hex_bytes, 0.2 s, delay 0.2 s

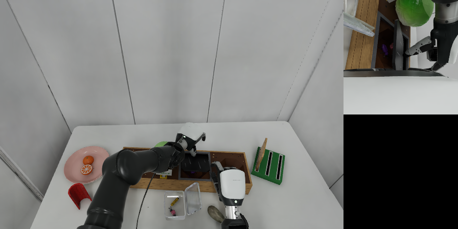R 153 706 451, -53 46 71, 0 -84 55, 19, tips -58 133 172, -53 175 165, -41 122 106, -58 127 97, -85 124 93. L 114 744 592, 24 96 16, 54 -27 80, 74, tips -4 106 189, -5 200 181, 5 124 115, 24 129 113, 45 130 116. Camera 834, -1 68 74, 100 1 0

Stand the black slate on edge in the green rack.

80580880A800800800BCA8008008008008008008008008008008008008008008007FD8047FD800800800274800800800800800800800800800800800800800800800
